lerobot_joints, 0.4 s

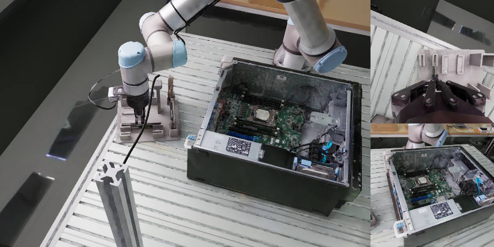R joints 36 -56 89 -124 -89 -166, 505 -452 32, 0 1 -100, -92 -38 -1, 3. Camera 1239 -78 998, -62 -19 -76, -30 95 1
{"j1.pos": 36.4, "j2.pos": -55.5, "j3.pos": 89.2, "j4.pos": -124.0, "j5.pos": -89.4, "j6.pos": -165.7, "grip.pos": 3}

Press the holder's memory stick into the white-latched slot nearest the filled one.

{"j1.pos": 36.4, "j2.pos": -56.4, "j3.pos": 88.7, "j4.pos": -122.6, "j5.pos": -89.4, "j6.pos": -165.7, "grip.pos": 0}
